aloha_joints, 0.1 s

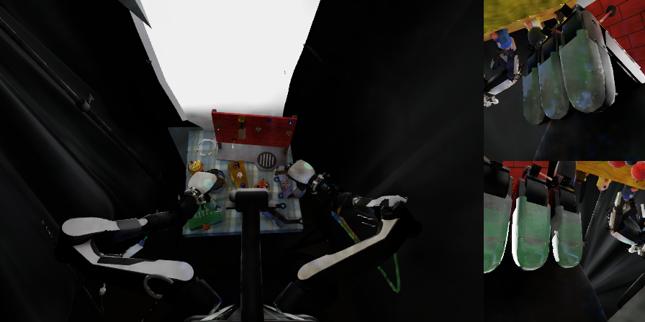R joints -61 -51 63 -11 59 -34, 395 -156 63, -25 78 -57, -84 -47 -28, 95, tips 44 139 70, 55 19 87, 27 85 -5, 45 78 -12, 57 81 -32. L joints 44 -37 25 -45 -41 83, 329 107 112, -6 -80 -59, 98 -15 10, 90, tips 31 -131 75, 36 -16 85, 18 -76 6, 34 -76 -8, 48 -75 -21. Camera -30 3 1076, 47 2 -88, 1 -100 -1
[0.762, -0.654, 0.432, -0.783, -0.709, 1.450, 0.95, 0.031, -0.131, 0.075, 0.036, -0.016, 0.085, 0.018, -0.076, 0.006, 0.034, -0.076, -0.008, 0.048, -0.075, -0.021, -1.065, -0.885, 1.095, -0.195, 1.038, -0.600, 1.00, 0.044, 0.139, 0.070, 0.055, 0.019, 0.087, 0.027, 0.085, -0.005, 0.045, 0.078, -0.012, 0.057, 0.081, -0.032]

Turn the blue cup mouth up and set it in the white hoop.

[0.669, -0.709, 0.344, -1.001, -0.753, 1.752, 0.86, 0.032, -0.130, 0.075, 0.037, -0.017, 0.085, 0.018, -0.076, 0.005, 0.034, -0.076, -0.008, 0.048, -0.075, -0.021, -1.070, -0.885, 1.105, -0.199, 1.044, -0.589, 1.00, 0.044, 0.139, 0.070, 0.055, 0.019, 0.087, 0.027, 0.085, -0.005, 0.045, 0.078, -0.012, 0.057, 0.081, -0.032]
